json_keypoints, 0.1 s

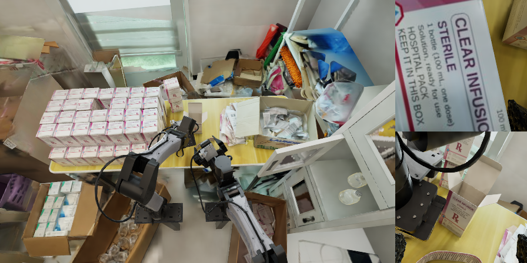R 256 -58 170, 91 37 -19, 41 -86 31, 93. L 322 59 69, 43 11 -90, 22 -97 -1, 85. Camera -135 -36 960, 50 1 -87, -2 -100 -2
{"right": {"points": [147.0, -101.6, 193.6, 233.0, -9.2, 152.6, 279.5, -106.3, 188.0]}, "left": {"points": [270.6, 45.2, 176.6, 334.0, 7.4, 68.4, 310.5, 109.7, 69.8]}}

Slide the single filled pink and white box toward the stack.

{"right": {"points": [146.7, -102.5, 194.8, 233.0, -9.9, 154.5, 279.4, -107.7, 190.3]}, "left": {"points": [289.5, 49.6, 190.5, 328.8, 6.9, 73.1, 304.6, 109.2, 74.8]}}
